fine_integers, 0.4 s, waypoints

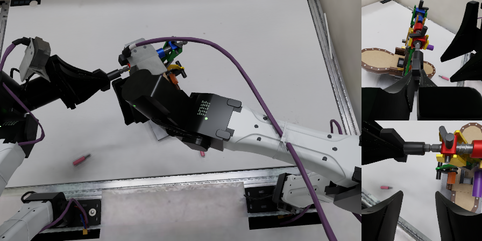R 231 70 246, 67 54 -50, 50 -83 -23, 50. L 277 138 258, 40 -92 0, -87 -38 32, 9. Camera -30 -28 804, 33 -1 -94, -7 -100 -1
23094,7023,24635,-23373,-4842,-12209,5035,27660,13759,25799,15820,-7019,12717,891

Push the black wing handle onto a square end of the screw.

23097,7022,24636,-23386,-4849,-12208,5124,28145,13179,25786,15802,-7047,12659,0
